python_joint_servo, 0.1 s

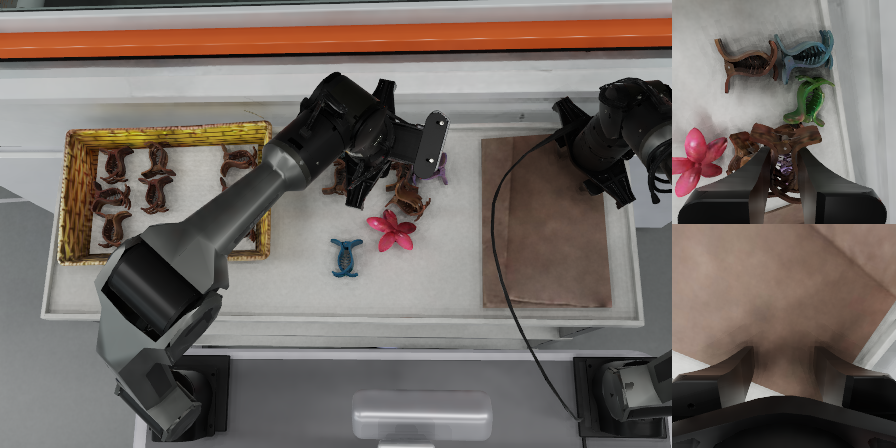R joints 5 103 -57 2 48 67, 311 -270 -59, 4 2 -100, 90 44 5, 51. L joints -41 111 -89 -1 63 66, 311 11 23, 14 -13 -98, 94 -30 18, 19. Camera 3 0 846, 25 8 -96, -2 -100 -9
right.servo_j([0.087, 1.798, -0.999, 0.031, 0.842, 1.167])
right.gripper.move(0.051)
left.servo_j([-0.722, 1.931, -1.560, -0.020, 1.105, 1.160])
left.gripper.move(0.019)

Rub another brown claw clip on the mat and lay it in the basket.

right.servo_j([0.087, 1.794, -0.987, 0.017, 0.874, 1.159])
right.gripper.move(0.050)
left.servo_j([-0.850, 1.896, -1.506, -0.105, 0.893, 0.675])
left.gripper.move(0.000)
